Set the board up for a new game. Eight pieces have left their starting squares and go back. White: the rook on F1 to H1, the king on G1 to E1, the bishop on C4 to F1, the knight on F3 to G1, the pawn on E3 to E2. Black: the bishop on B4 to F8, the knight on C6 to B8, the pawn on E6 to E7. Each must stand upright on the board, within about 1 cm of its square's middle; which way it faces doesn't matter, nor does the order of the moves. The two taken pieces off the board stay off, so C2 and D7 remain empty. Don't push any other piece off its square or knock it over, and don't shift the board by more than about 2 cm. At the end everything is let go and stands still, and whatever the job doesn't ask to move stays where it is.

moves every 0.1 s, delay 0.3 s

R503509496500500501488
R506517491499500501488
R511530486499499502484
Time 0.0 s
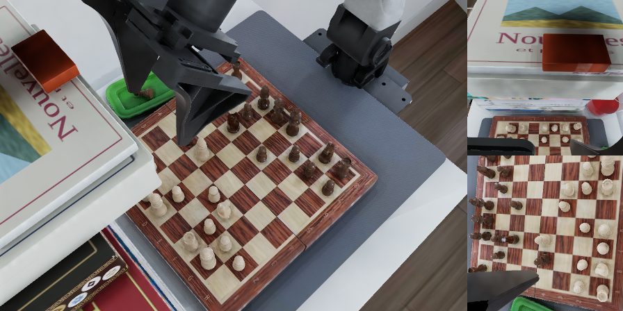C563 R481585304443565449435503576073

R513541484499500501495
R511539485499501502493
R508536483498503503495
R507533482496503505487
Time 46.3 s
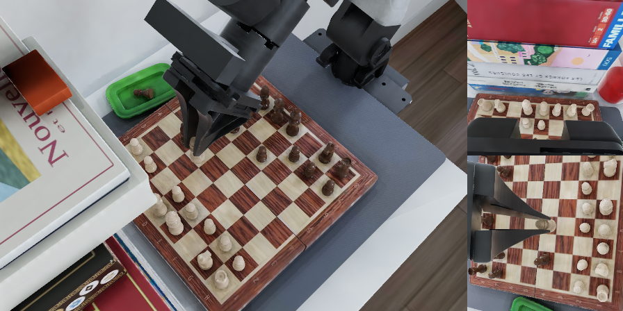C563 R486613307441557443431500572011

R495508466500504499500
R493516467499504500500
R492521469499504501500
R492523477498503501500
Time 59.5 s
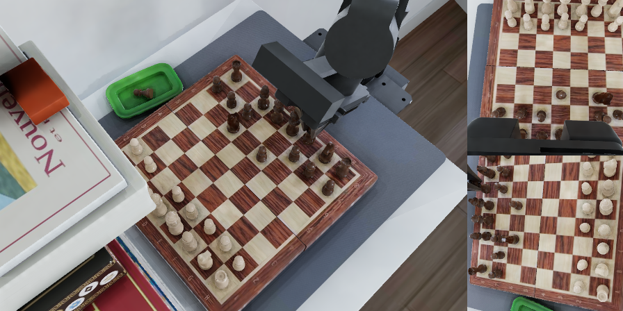C563 R524628323463587468433500575011

R499507499
R500507500
R500506500
R500504500
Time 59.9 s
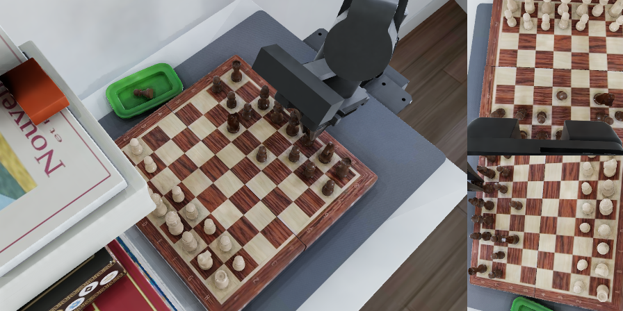C563 R524628323463587467434500575011

hold
hold
hold
hold
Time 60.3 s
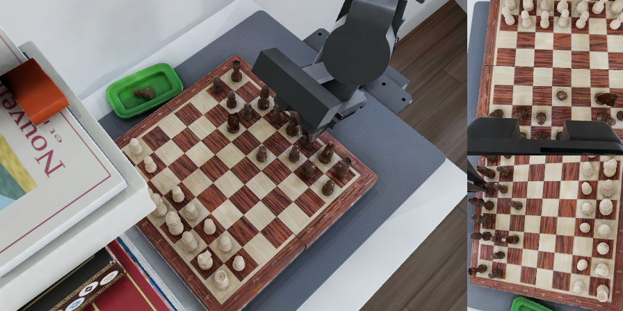C563 R524629323462587467434500575011

R501501501501499499512
R500500501501499499512
R500492501502499498509
R500484501503500496500
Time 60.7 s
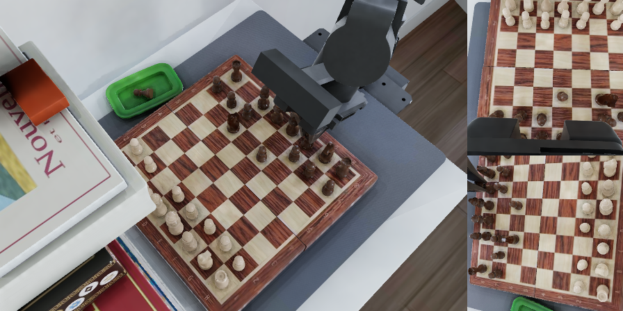C563 R524630323463587467434500575013

R493472498505499494500
R485462495505499492500
R478474493506498492500
R479490495506496491500
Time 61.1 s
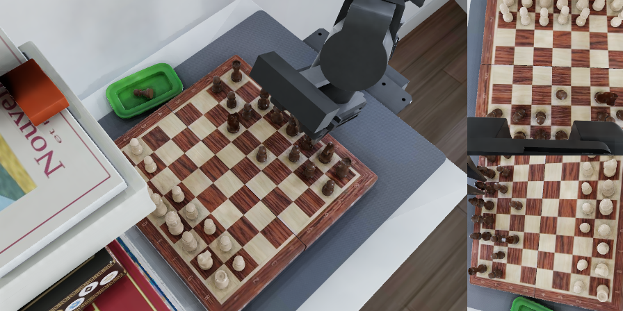C563 R523627323465589471435498576021

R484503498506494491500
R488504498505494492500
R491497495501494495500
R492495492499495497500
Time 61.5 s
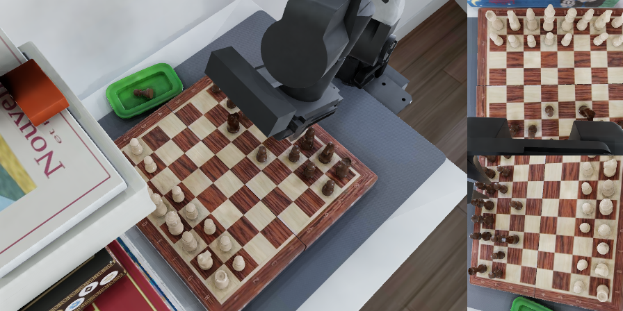C563 R515623321469592478438498578021

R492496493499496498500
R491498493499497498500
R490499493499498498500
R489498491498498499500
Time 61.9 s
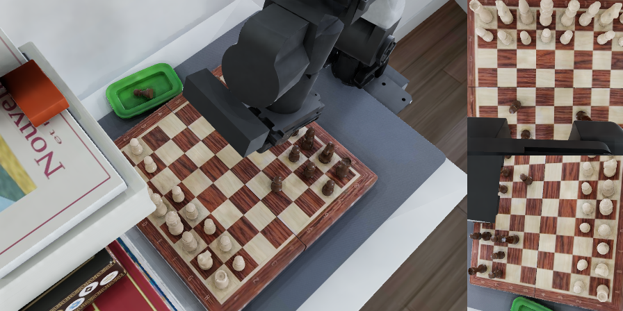C563 R512625321476595482435498576021

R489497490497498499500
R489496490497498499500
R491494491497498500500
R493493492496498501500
